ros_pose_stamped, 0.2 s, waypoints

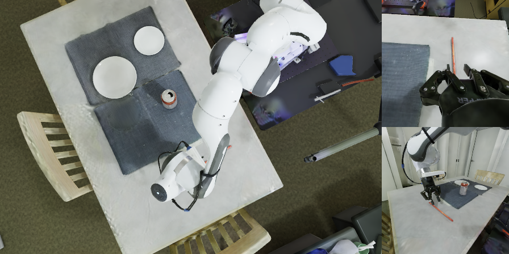R 485 326 56, -57 -6 -82, -10 99 0, 48. Camera 558 320 1410, -7 -12 -99, -90 44 1
pose: {position: {x: 0.4847, y: 0.3255, z: 0.0559}, orientation: {x: 0.050, y: -0.952, z: 0.016, w: 0.300}}
gripper: {position: 0.0477}

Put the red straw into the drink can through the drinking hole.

pose: {position: {x: 0.4827, y: 0.3261, z: 0.0338}, orientation: {x: 0.052, y: -0.952, z: 0.016, w: 0.300}}
gripper: {position: 0.0475}
